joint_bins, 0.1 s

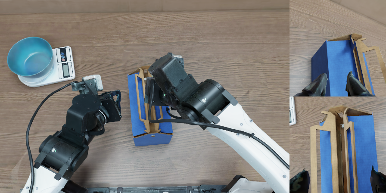R joints 44 85 84 -56 6 43, 291 -12 264, 49 31 -81, 4 -94 -33, 61. L joints -27 52 46 -26 -2 -38, 280 112 250, 77 -35 -54, -4 -87 50, 20. Camera 26 22 900, 36 0 -93, -2 -100 -1

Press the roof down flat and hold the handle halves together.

132 143 148 110 132 128 222 129 120 117 137 134 140 41
